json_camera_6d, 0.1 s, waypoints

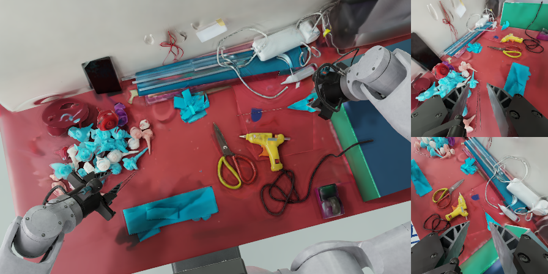R 265 -97 1131, -37 10 92, 38 -89 25, 36. L -229 109 1134, 46 -37 81, 72 68 -10, 33. Camera 1274, 0 -23 -97
{"right": {"position": [0.265, -0.097, 1.131], "rotation": [-0.847, -0.446, -0.290, 0.381, -0.889, 0.254], "gripper": 0.036}, "left": {"position": [-0.229, 0.109, 1.134], "rotation": [0.517, -0.628, -0.581, 0.722, 0.685, -0.097], "gripper": 0.033}}

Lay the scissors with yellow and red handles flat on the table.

{"right": {"position": [0.187, -0.059, 1.165], "rotation": [-0.887, -0.226, -0.403, 0.118, -0.954, 0.274], "gripper": 0.017}, "left": {"position": [-0.138, 0.113, 1.159], "rotation": [0.661, -0.499, -0.560, 0.520, 0.843, -0.137], "gripper": 0.024}}
